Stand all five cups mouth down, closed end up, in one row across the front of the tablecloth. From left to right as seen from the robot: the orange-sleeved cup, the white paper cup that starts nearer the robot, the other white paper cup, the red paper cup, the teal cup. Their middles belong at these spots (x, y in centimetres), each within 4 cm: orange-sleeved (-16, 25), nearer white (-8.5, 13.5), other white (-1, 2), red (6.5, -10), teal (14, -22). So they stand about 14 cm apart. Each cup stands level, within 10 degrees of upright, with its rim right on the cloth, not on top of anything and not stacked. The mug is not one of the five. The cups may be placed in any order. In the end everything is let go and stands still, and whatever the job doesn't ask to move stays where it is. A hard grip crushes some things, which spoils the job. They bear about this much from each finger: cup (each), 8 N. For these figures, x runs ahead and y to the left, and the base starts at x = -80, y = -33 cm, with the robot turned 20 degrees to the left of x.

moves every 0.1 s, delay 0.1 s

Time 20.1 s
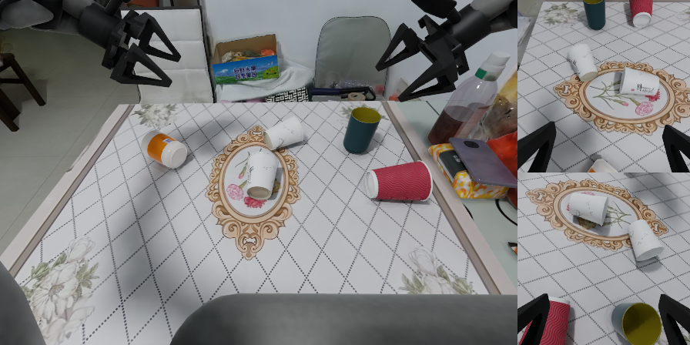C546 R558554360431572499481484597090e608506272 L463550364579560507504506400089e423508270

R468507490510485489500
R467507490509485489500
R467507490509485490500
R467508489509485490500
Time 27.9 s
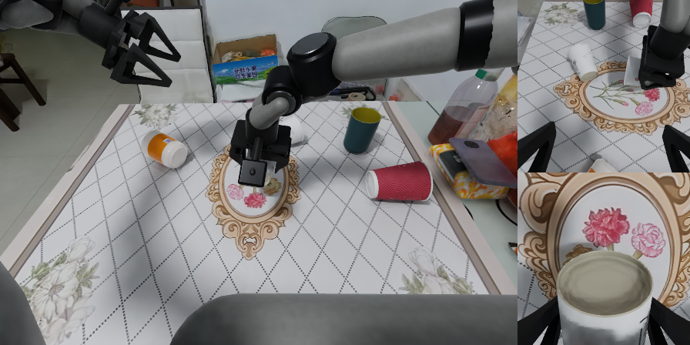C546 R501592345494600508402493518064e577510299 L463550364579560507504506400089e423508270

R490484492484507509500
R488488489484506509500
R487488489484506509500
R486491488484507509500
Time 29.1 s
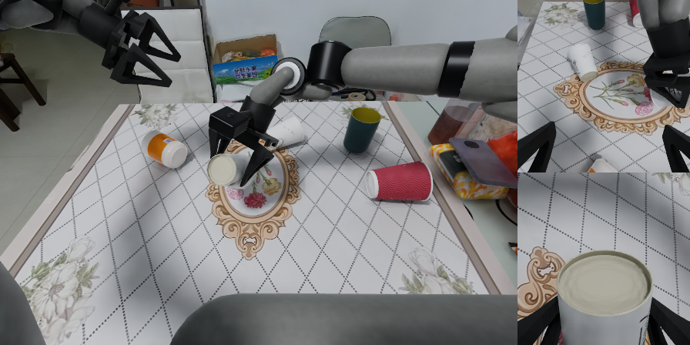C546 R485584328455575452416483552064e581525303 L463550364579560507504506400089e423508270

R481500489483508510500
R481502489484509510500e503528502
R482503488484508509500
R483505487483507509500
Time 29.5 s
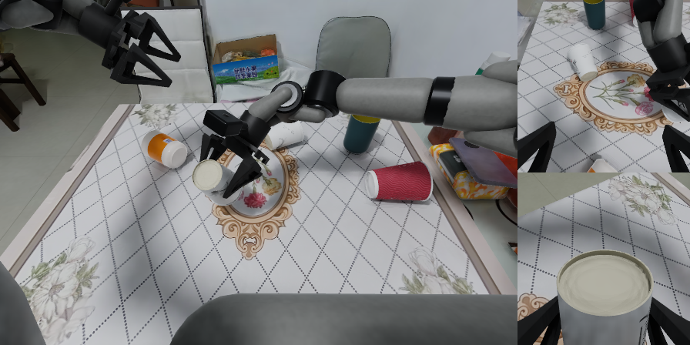C546 R478585322440553440425487564064e582536304 L463550364579560507504506400089e423508270

R483507489483508509500
R484510490483508509500
R486513491483508509500
R490516494483508509500
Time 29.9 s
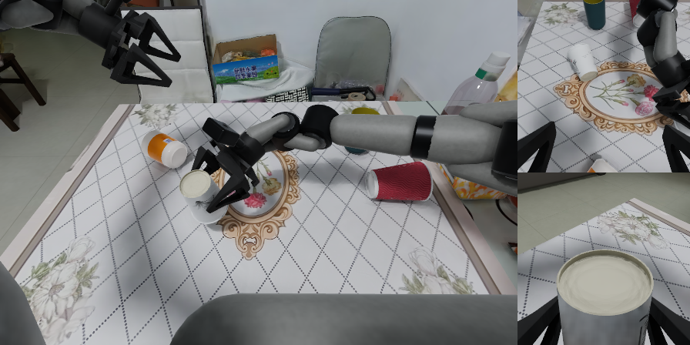C546 R473587318430533437432493573064e582546303 L463550364579560507504506400089e423508270

R492516495485507508500
R495512498490505505500
R496509499496502503500
R497507500
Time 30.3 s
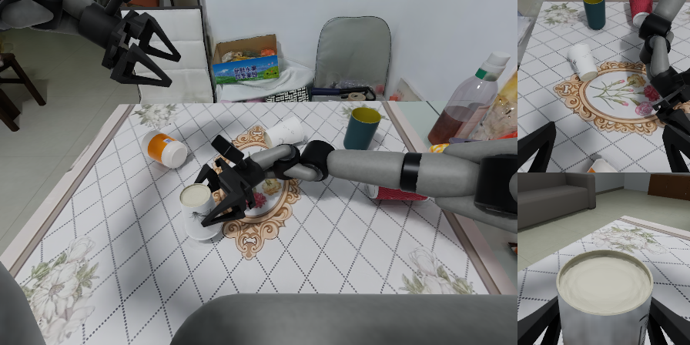C546 R471594316423514438438501578064e581557301 L463550364579560507504506400089e423508270

R497507501
R498506500
R499504500
R499503500
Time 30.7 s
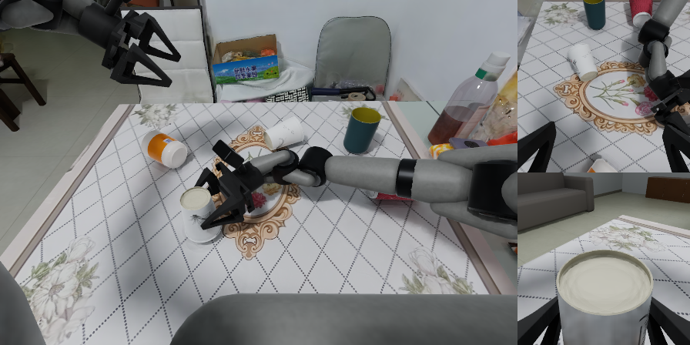C546 R471596316422513439438501579064e581559300 L463550364579560507504506400089e423508270

R499505500
R499505500
R498504500
R498502500500500500519
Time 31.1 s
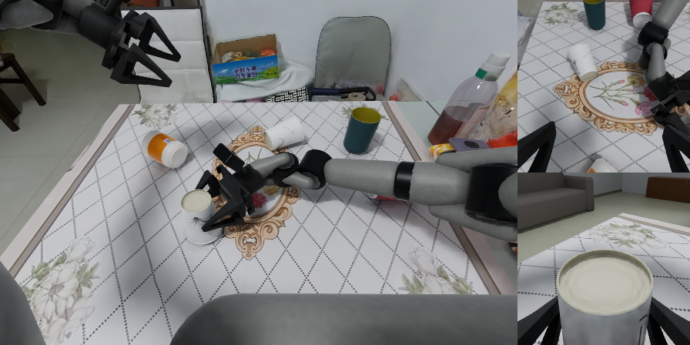C546 R471598317422514439438501579064e580560300 L463550364579560507504506400089e423508270

R499500500500500500519
R499499500500500500512
hold
hold
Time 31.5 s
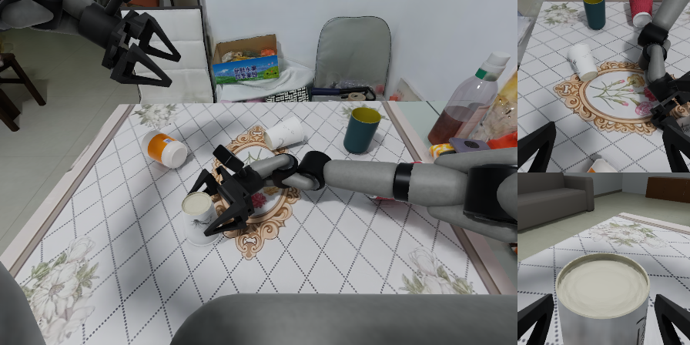C546 R471598316422513439438501579083e580560300 L463550364579560507504506400089e423508270

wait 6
R500485500500500500507 L512506504500497498500
R500470500500500500507 L524512509500494496500
R502459501502502499500 L532519509499494495500
R506461505503505497500 L532522509499494494500
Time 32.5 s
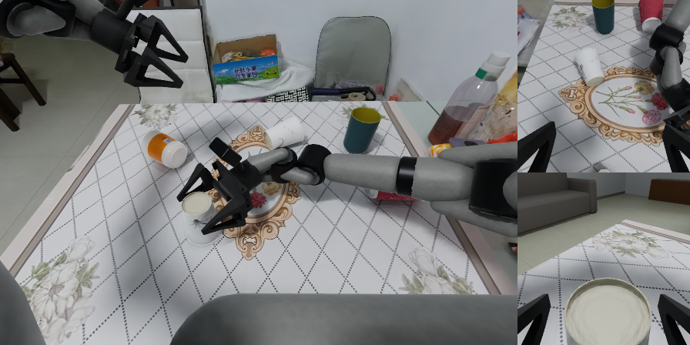C546 R470589315423513438437500578089e582555301 L469553368581557513511507401089e424509271

R509463507503506496500 L531524509499494494500
R506479505502504497500 L519516504499496497500
R512482506503505496500 L518516504499496497500
R520478507503507495500 L522518508500494495500
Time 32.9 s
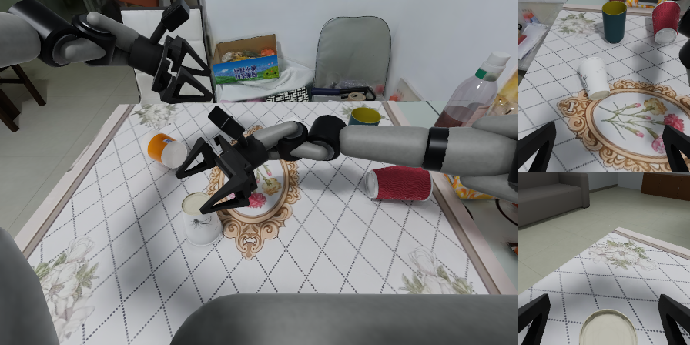C546 R473579316420519443442500581089e589544300 L478560371583553520519507402089e424513274

R526471509505509494500 L528525508499494494500
R517482508503507496500 L521521502498498496500
R519484508503507496500e518481487 L520517503499497497500
R524481508504508495500 L522517508501494496500
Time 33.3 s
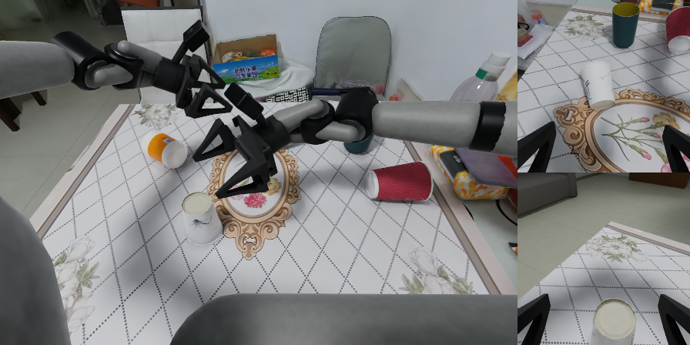C546 R481571318417526451449500586089e597534295 L485568374584549525526505404089e425517278

R529474511505509495500 L528524507500494494500
R519482511504507496500 L522521501498498496500
R520485509504507496500 L520519503499497496500
R525481507504507495500 L521518508501494495500
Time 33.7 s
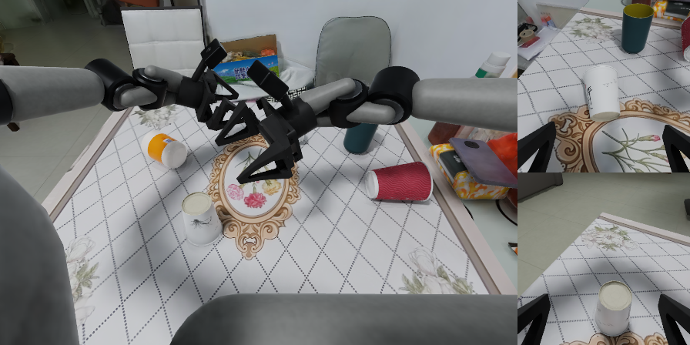C546 R489565320415533459456498590089e603526289 L493576376584545530532503405089e426521281

R531476510505509494500 L526524508500494494500
R521484509504507496500 L519519503499497496500
R521485508504506497500 L518518504499497496500
R525482508504508496500 L519520509500494495500
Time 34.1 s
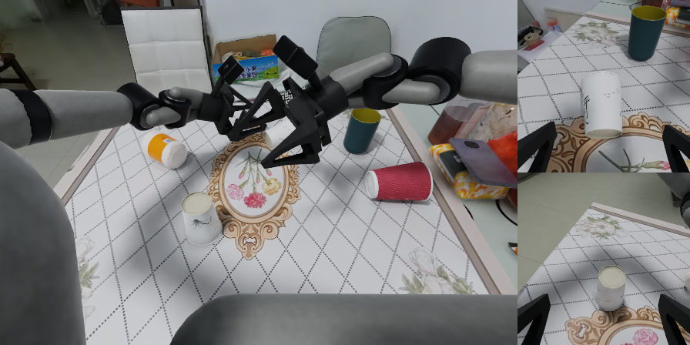C546 R499559323414541468464496593089e608517279 L502583378585539536539502408089e429529286

R532478510505509494500 L523527510500493495500
R521484507504506496500 L518519505499496496500
R521485505503506496500 L509505502e501511503
R526483505503507496500 L501497503e498504499
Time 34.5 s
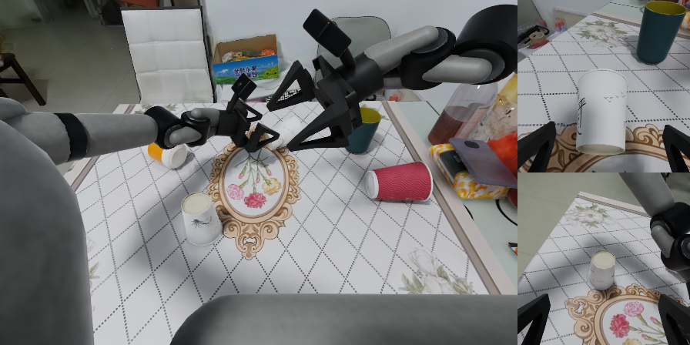C546 R509553326415547479472493596089e611510270 L508591381584535541544499410089e431535289

R533478508505508494500 L497498502
R522485506503506496500 L498501499
R521485504503505497500 L498501500
R526484505504506496500 L498501500
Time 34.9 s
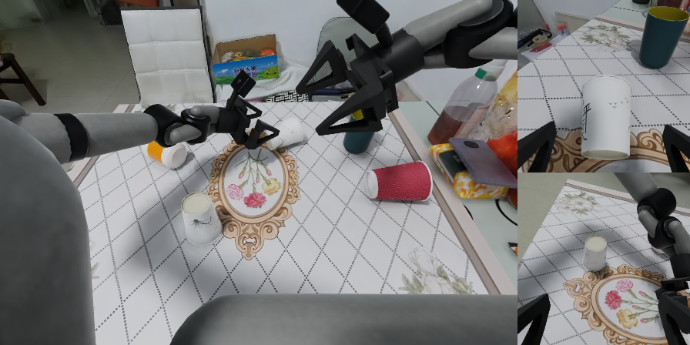C546 R518548328416553488480490597089e613505262 L508590381584534542545499411089e431535289

R531480508505508495500 L498501500
R522484506504506496500
R517488504503505497500
R517490504502504497500
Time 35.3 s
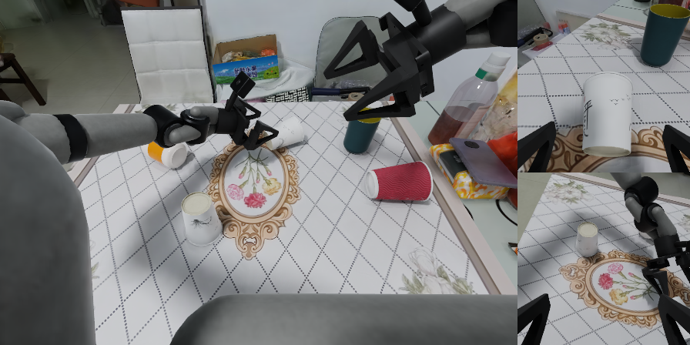C546 R528543331419558498487486598089e613502253 L507591381584535542545499411089e430535289

R517489503502504497500
R514490503502504498500
R511491503502503498500
R509492502502502498500
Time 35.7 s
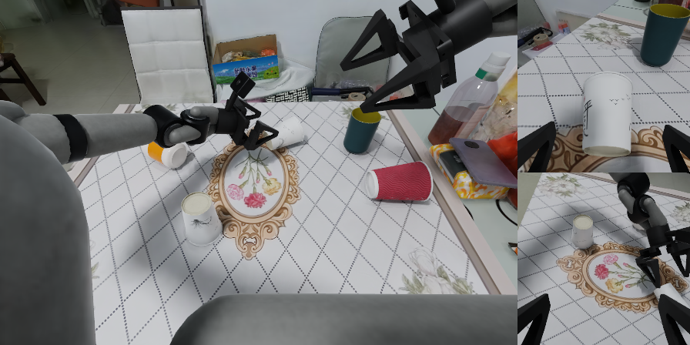C546 R533540332420560502491484598089e613500250 L507591381584535542545499411089e430535289

R508493502502502498500
R508494502
R507494502501502499500
R506494502
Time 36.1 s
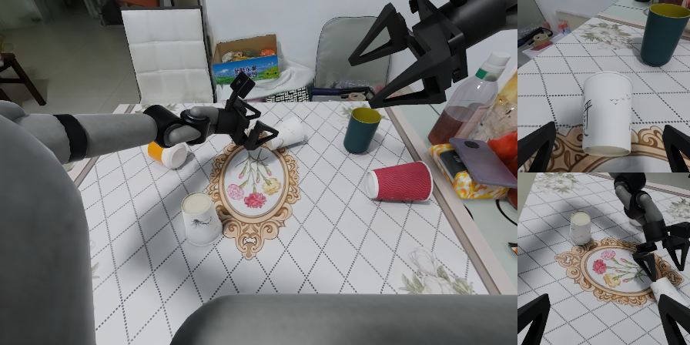C546 R535539332421561504492483598089e613500248 L507591381584535542545499411089e430535289

R506494502501502499500
R505495502
R504495501
R502496501
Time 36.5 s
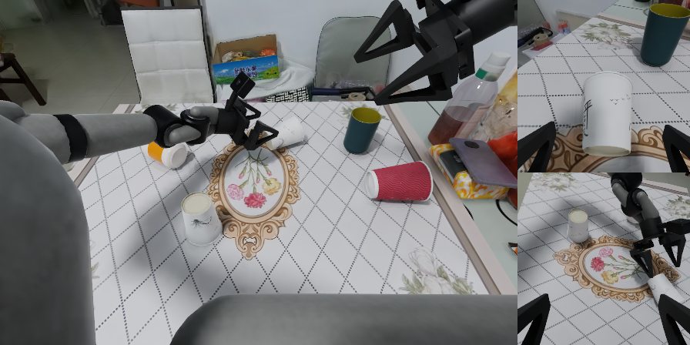C546 R537538333422562506493483598089e613500247 L507591381584535542545499411089e430535289

R501496500
R501497500
R501497500
R501497500
R500498500
hold
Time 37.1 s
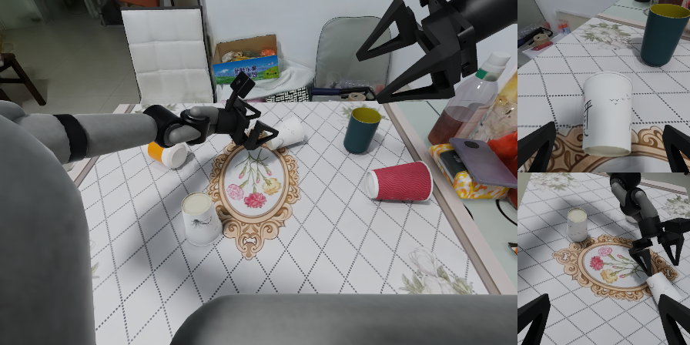C546 R537538333422562506494482598089e613499247 L507591381584535542545499411089e431536290

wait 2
L507509504501500500495
L515518509501500500495
L524526510500501500495
L527526509500501499495
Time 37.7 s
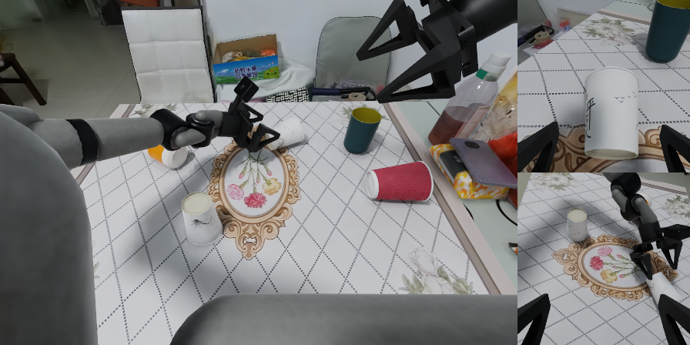C546 R537538333422562506494482598089e613499247 L510596383583536543545500411084e433539292

L525521510501501499495
L515511505
L510504502
L507502503
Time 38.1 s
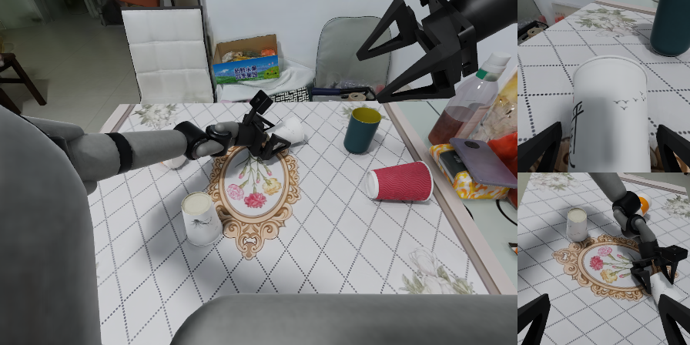C546 R537538333422562506494482598089e613499247 L516604386584536542545500411079e439546296

L505500503500500499495
L506499500500500499495
L504499500500500499495
L503499500500500499495
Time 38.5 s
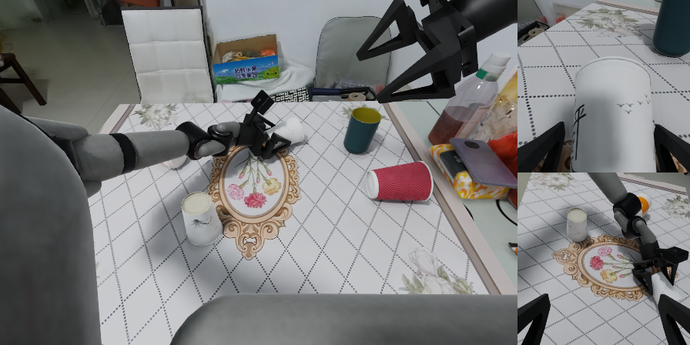C546 R537538333422562506494482598089e613499247 L517604387583536542545501411074e440547296

L503499499500501499495
L503498499500501499495
L502498500500500499495
L501499500500500500495
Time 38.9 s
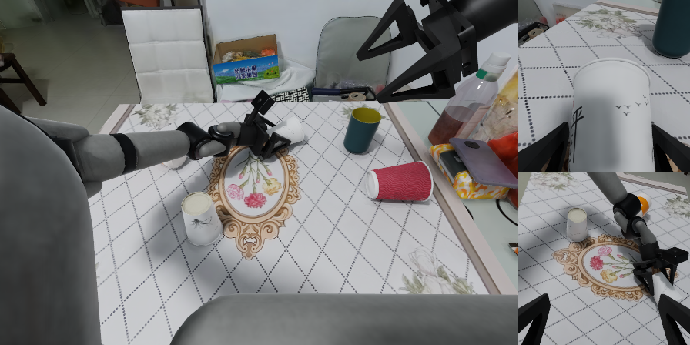C546 R537538333422562506494482598089e613499247 L518604387583535542545501411066e440547297

L501499500500500500495
L501499500500500500495
L500500500
L500499500500500500509
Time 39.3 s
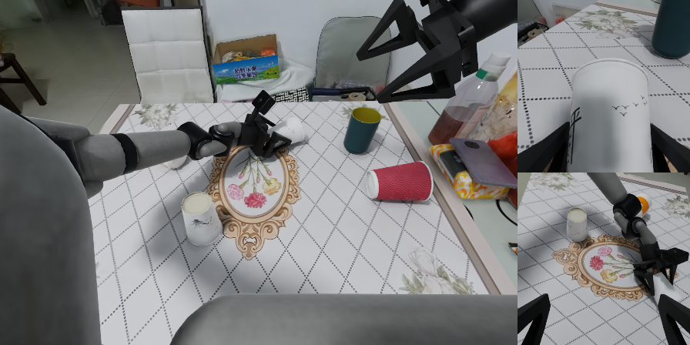C546 R537538333422562506494482598089e613499247 L518604387584535542545501411064e440547297

hold
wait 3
L500494500
L500489500
L499478500
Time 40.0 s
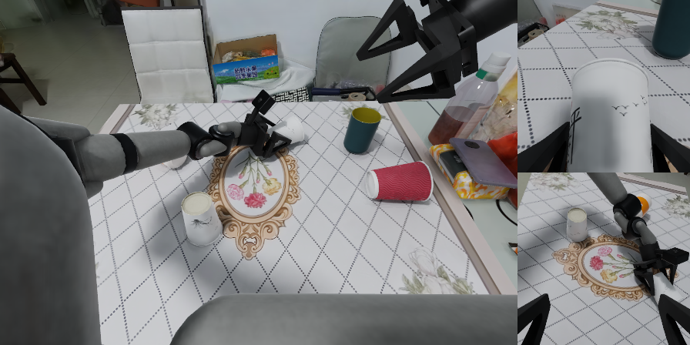C546 R537538333422562506494482598089e613499247 L518603387584534542545500411064e440546297

L498470500
L496480501
L495493501
L496503499
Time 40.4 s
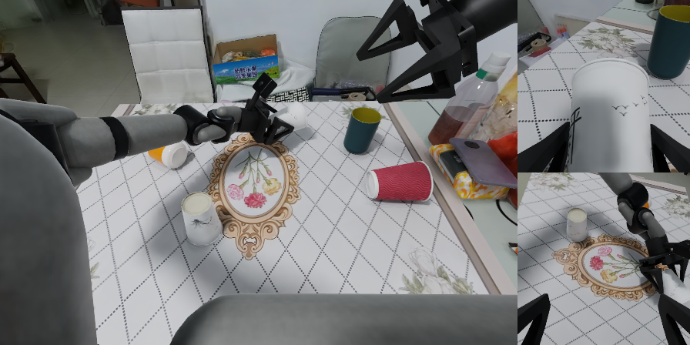C546 R537538333422562506494482598089e613499247 L518594388584534543545502411064e439541296

L497504499
L497503499
L497503499
L497502499
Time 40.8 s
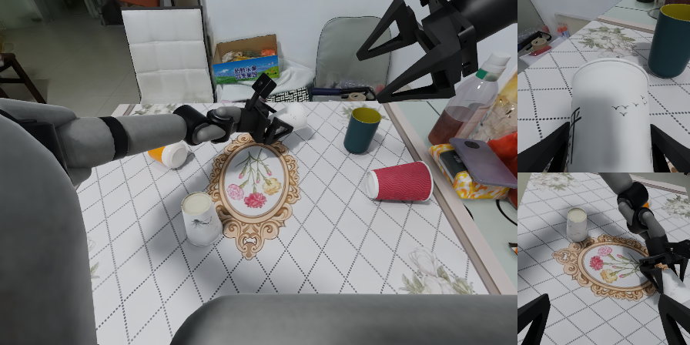C546 R537538333422562506494482598089e613499247 L518594388584534543545501411064e438541296

hold
hold
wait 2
L500493498501503504500
L500486497502505509500
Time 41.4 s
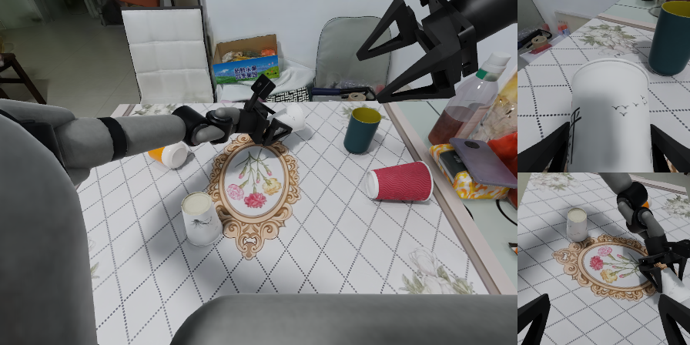C546 R537538333422562506494482598089e613499247 L518595387583535542545501411064e438540296

L499476493504508514500
L499470489505510516500
L497475483505511517500
L495480480505510517500
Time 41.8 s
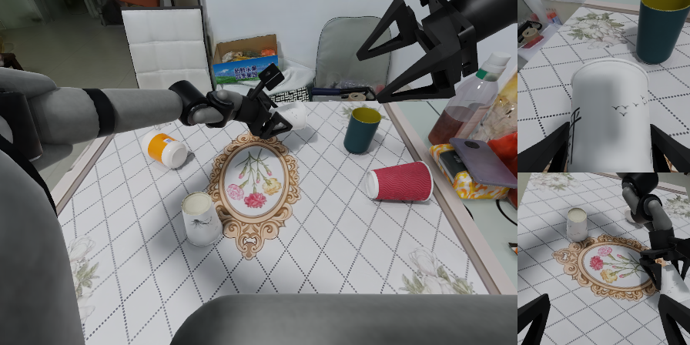C546 R537538333422562506494482598089e613499247 L517588382579551535533513406064e437529294

L495484478504510517500
L495485477504510517500
L495486477505510517500
L495488476505510518500
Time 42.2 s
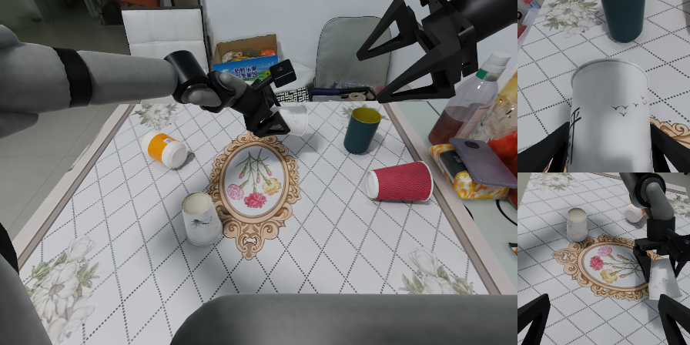C546 R537538333422562506494482598089e613499247 L516584373570566528519521404064e436519291

L495490476505510518500
L496491476504510517500
L495493475504510517500
L495494475504510517500
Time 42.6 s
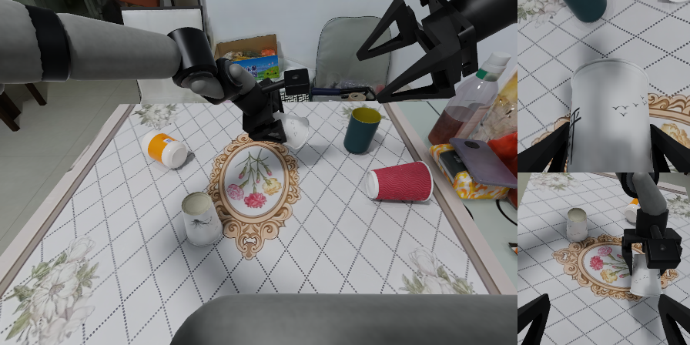C546 R537538333422562506494482598089e613499247 L514583363556580523500528404064e437509286

L495494475504511517500e502482489
L495494476505511517500e503483489
L495497476504510517500
L495498476504509517500
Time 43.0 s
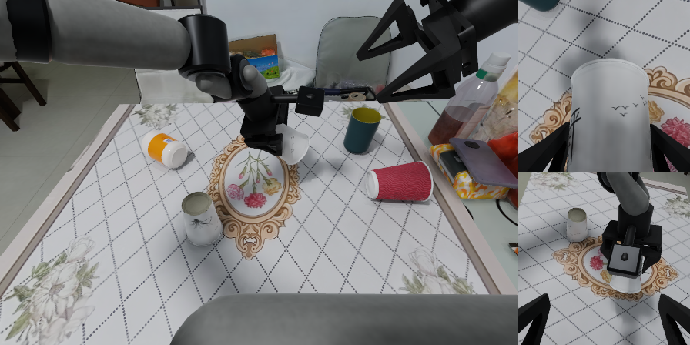C546 R537538333422562506494482598089e613499247 L512582352539590520479530407064e439502282

L496497476505510517500
L499499474504511518500
L499500475504511518500
L499500475504511517500
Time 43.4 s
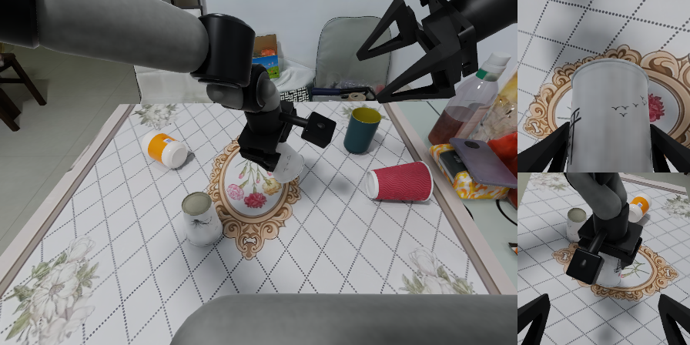C546 R537538333422562506494482598089e613499247 L509583341519596521462527412064e442495278

L498502475504511517500
L498504476504511518500
L499505477504511518500
L499506477504511517500
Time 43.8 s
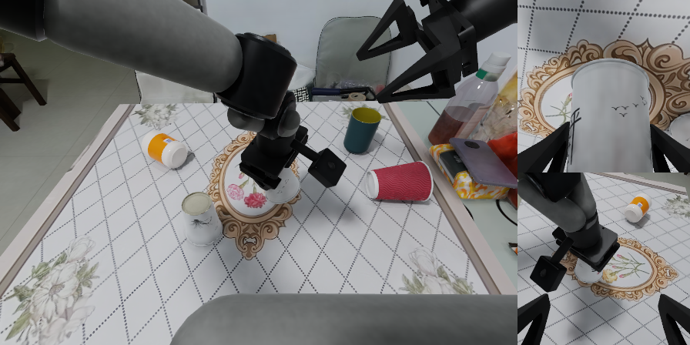C546 R537538333422562506494482598089e613499247 L508586331499597525445520419064e449489276

L498510478504511518500e524492506
L498512479503511518500
L502507487501507510500
L502508493502506509500
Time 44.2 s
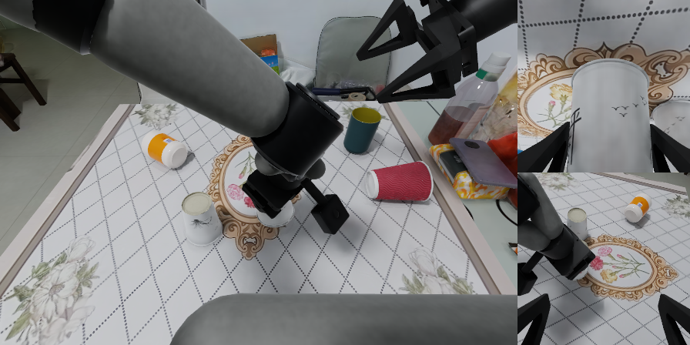C546 R537538333422562506494482598089e613499247 L507591322481594529431509428064e458487279

L499511497504506511500
L501514494502508512500
L503506498501505507500
L502504501501502503500
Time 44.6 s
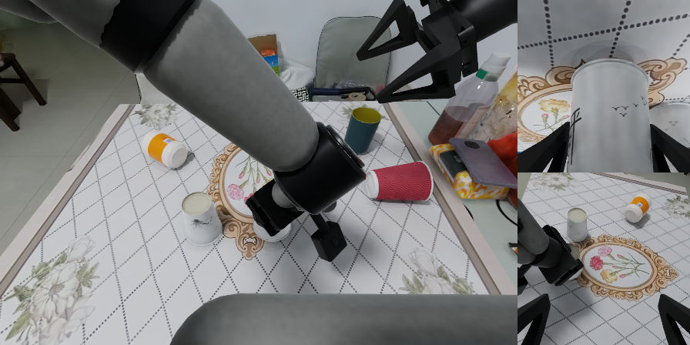C546 R537538333422562506494482598089e613499247 L507596318472590533425501433064e466487282

L500505504
L501507503
L503506502
L502504503
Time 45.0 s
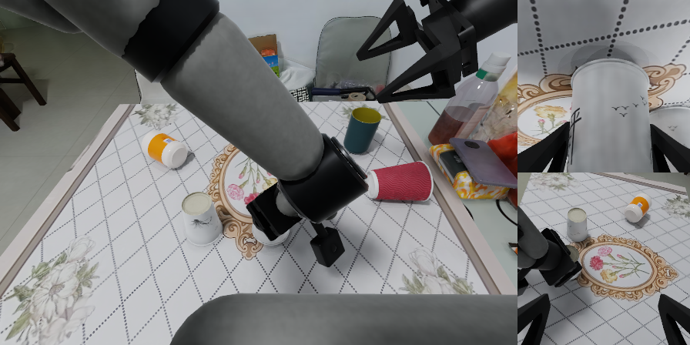C546 R537538333422562506494482598089e613499247 L506598318470590533426500433064e468489285

L502504503
L502504504
L502504504
L502503503
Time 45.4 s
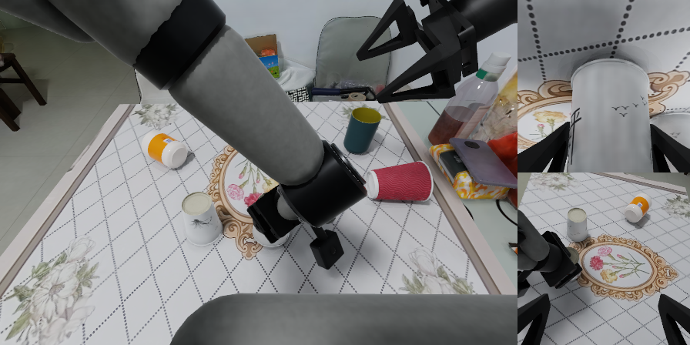C546 R537538333422562506494482598089e613499247 L506600318470590533426500433064e468490286

L502501503501501500520
L503499503501502500520
L502499503501501500512
L502499503
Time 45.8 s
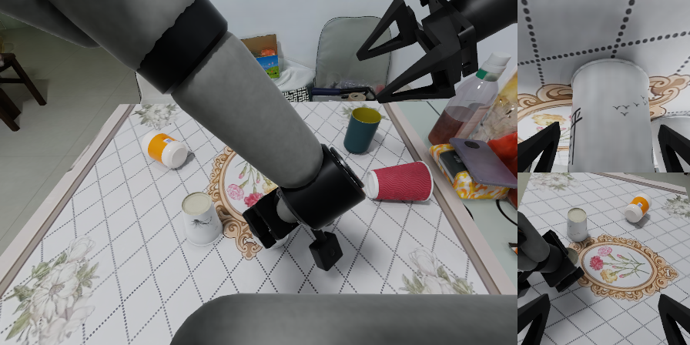C546 R537538333422562506494482598089e613499247 L506601318470590533426500433082e469491287

L502499503
L502498502
L501498502
hold
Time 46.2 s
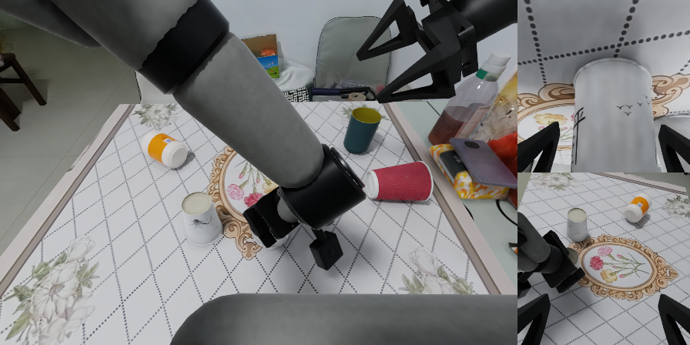C546 R537538333422562506494482598089e613499247 L506601319470589534425500434083e468489285

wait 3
R506489502500501495500 L501484500500500500507
R512478504499502490500 L500469500500500500507
R519474507500501487500 L500459503500498497500
R522480507500501487500 L499460503500497494500
R522487507499501488500 L498464504500496494500
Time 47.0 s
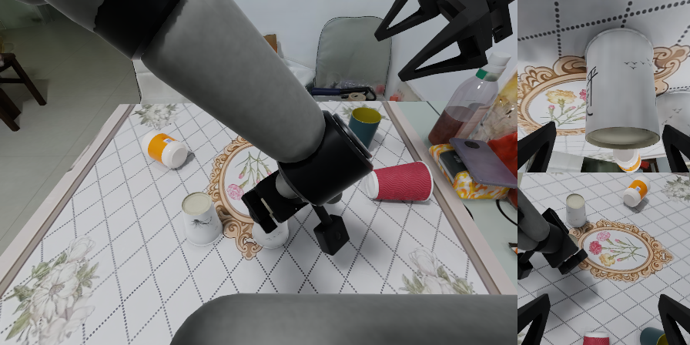C546 R545531335433574508495485599089e612497247 L507588321473590535425504433089e463484278

R522500508499501487500 L498469510498494491500
R523513508499501486500 L500471517497493488500
R520517506498501488500 L498476518498493489500
R517523505497502489500 L497478521498492488500
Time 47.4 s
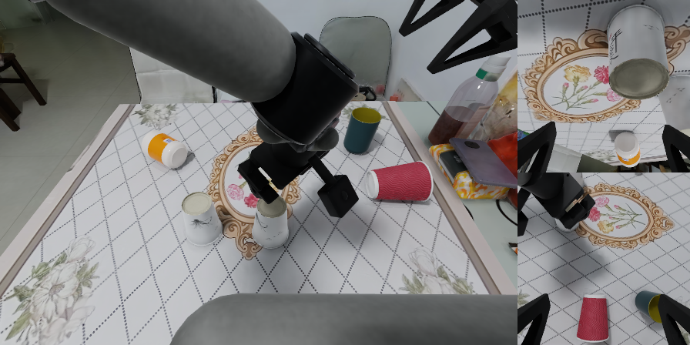C546 R554532338446584509494486599089e611496248 L507578326482593532430511429089e455482270

R516530505497502487500 L499480522496492487500
R513529503497501489500 L498481524498493488500
R510529501497500488500 L498491511498496494500
R511532502498501486500 L499499499498498498500
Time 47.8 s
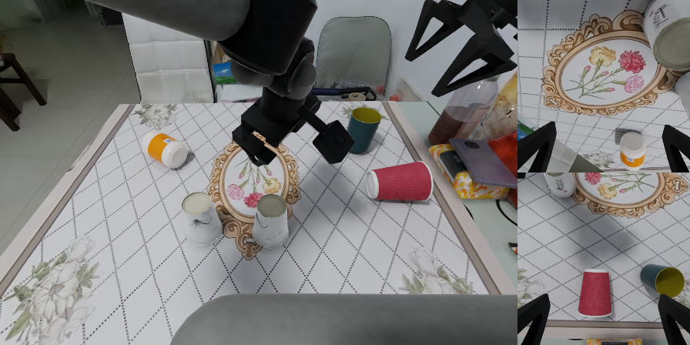C546 R562543341464593509495489599089e611497251 L506570336493595530440520423089e449483268

R507529500497501489500 L502500496
R506529501498501489500 L502499497
R508532503498501486500 L502499497
R504530502498501489500 L502499497
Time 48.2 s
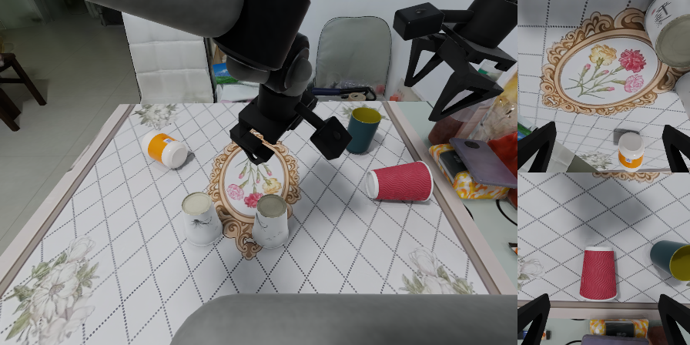C546 R566554341479598507496493600089e611498255 L506570336493595529440520422089e449484268

R502529501498501489500 L501500497
R505533502499501486500 L500500498
R503530501498500489500
R500529501499500489500
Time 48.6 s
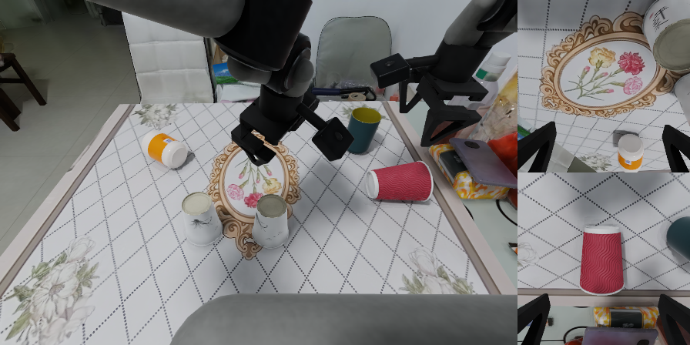C546 R568567342497600504498496600089e609500261 L507570335494596529440519422089e449484268

R503529502499501488500
R500529500498500489500
R498515501499500494500
R500512501500501495500
